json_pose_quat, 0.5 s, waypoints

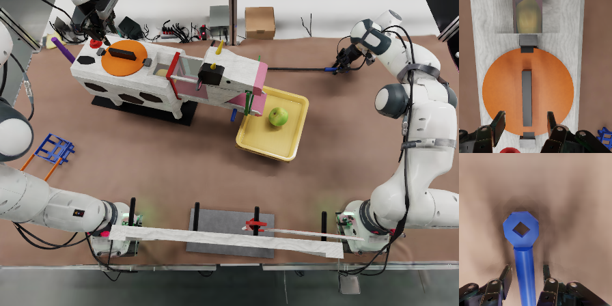R 781 -549 13, 1 34 -94, -100 4 1, 38. L 583 441 434, 0 0 -100, -97 25 0, 51. Camera -85 10 1040, 35 2 -94, 0 -100 -2
{"right": {"position": [0.781, -0.549, 0.013], "rotation": [0.122, -0.682, 0.711, 0.121], "gripper": 0.038}, "left": {"position": [0.583, 0.441, 0.434], "rotation": [0.002, -0.612, 0.791, 0.000], "gripper": 0.051}}

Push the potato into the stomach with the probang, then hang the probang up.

{"right": {"position": [0.781, -0.549, 0.015], "gripper": 0.000}, "left": {"rotation": [0.002, -0.612, 0.791, -0.001]}}
